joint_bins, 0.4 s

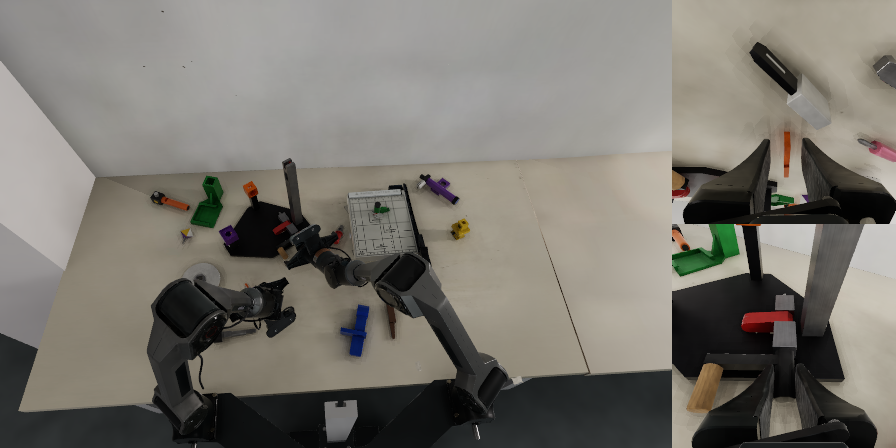R joints 44 135 -74 23 -28 -14, 440 70 -9, 73 45 -52, 52 -85 0, 17. L joints -45 108 -38 64 34 45, 275 192 -13, 42 29 -86, -57 82 0, 25. Camera -130 5 992, 53 -3 -85, -6 -100 0

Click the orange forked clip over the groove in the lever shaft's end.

128 128 128 128 128 128 0 127 128 128 129 129 127 0
